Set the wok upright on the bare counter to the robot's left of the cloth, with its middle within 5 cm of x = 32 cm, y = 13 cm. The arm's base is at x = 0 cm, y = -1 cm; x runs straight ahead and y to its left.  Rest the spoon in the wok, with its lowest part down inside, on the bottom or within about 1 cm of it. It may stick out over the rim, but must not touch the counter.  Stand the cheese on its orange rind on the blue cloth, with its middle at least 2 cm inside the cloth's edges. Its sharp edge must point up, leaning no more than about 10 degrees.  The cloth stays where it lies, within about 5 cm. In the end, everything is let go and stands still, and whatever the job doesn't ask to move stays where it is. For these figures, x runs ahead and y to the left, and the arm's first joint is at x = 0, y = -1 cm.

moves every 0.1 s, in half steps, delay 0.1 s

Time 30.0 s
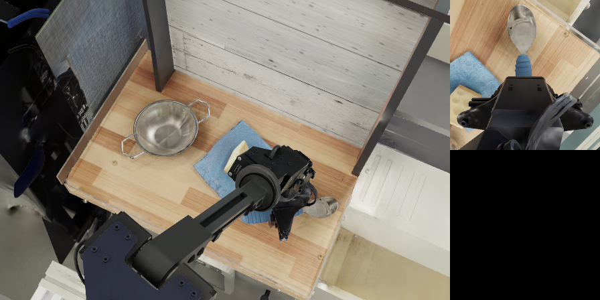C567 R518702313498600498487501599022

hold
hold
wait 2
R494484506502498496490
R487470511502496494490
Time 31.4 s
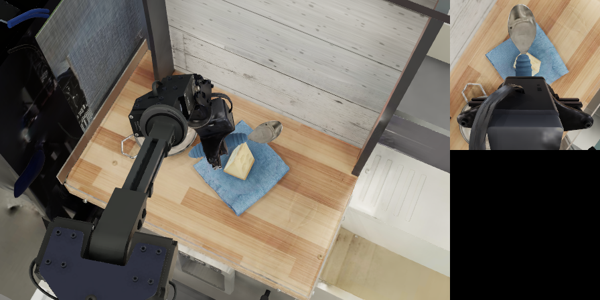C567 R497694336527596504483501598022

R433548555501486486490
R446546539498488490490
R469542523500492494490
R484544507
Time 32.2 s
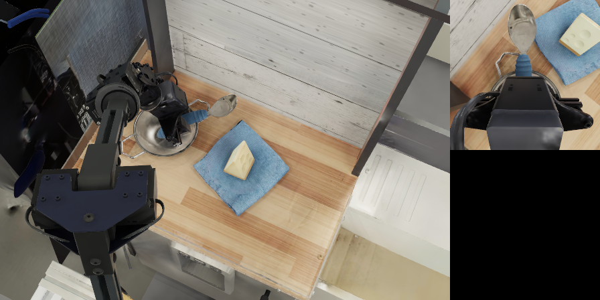C567 R485705348536593509476500597022

R494512494496500500509
R494512496
R496512496
R496512496
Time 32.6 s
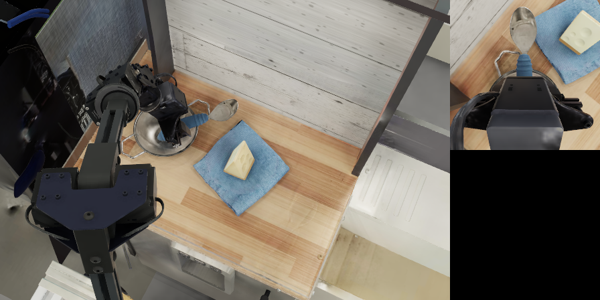C567 R485706348536593509476500597032

R498508496
R498504498
R498504498
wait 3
R498482500
R500464500
R502442502502500506500
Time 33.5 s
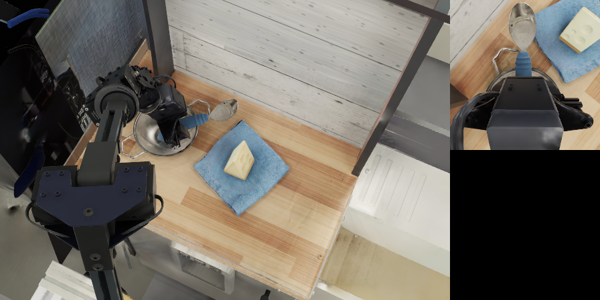C567 R485706347537593506476504597032

R506426502502498510500
R524410499501502522500
R542408492498504532500
R546422492501508528500
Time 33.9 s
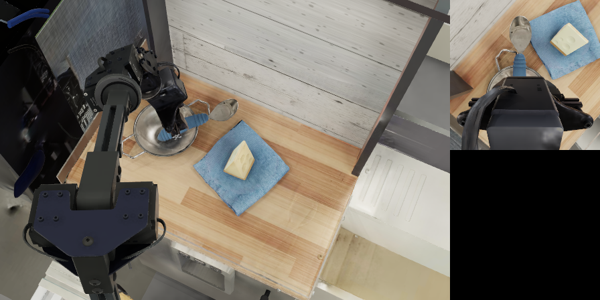C567 R486694346527596503471505595032

R536438494501508520500
R518464497502506510500
R508482502504504504500
R502490502
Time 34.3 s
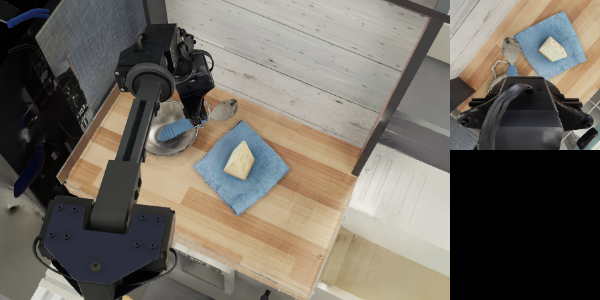C567 R491686344516599501474504596032

R500490502
R502490502
R502490504
R502492502
R500494500
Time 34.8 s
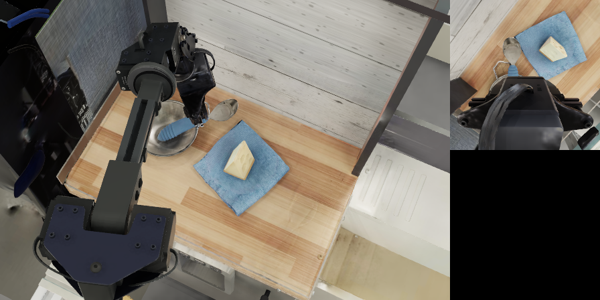C567 R491685345516599501474503597032

hold
hold
hold
hold
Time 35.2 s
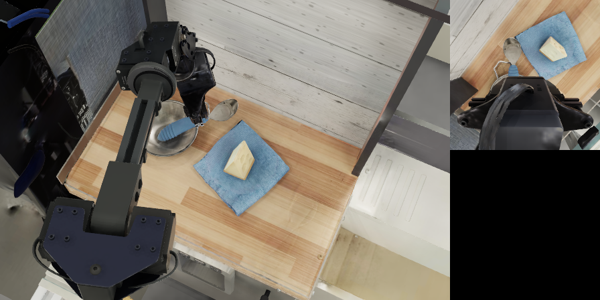C567 R491684345515599502474502597032

hold
hold
hold
hold
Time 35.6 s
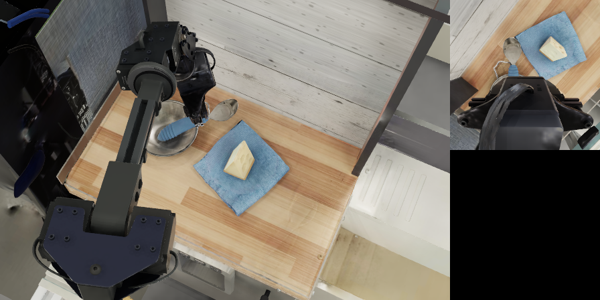C567 R491684344515599502474502597032

hold
hold
hold
hold
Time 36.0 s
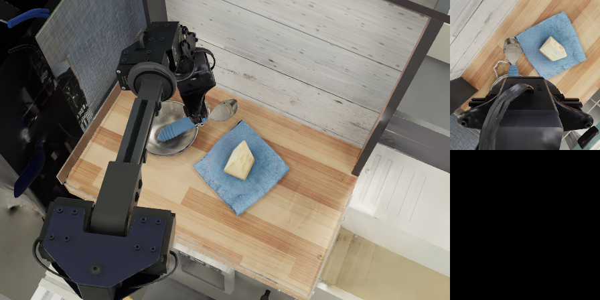C567 R491684344515599502474502597032

hold
hold
hold
hold
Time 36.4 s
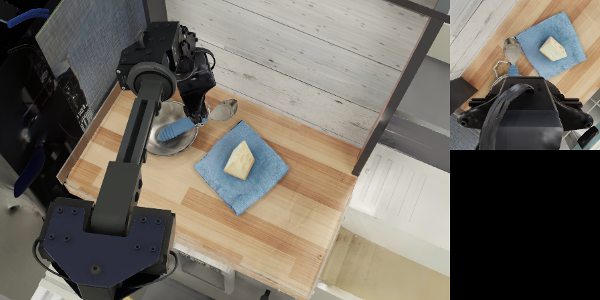C567 R491684344515599502474502597032

done
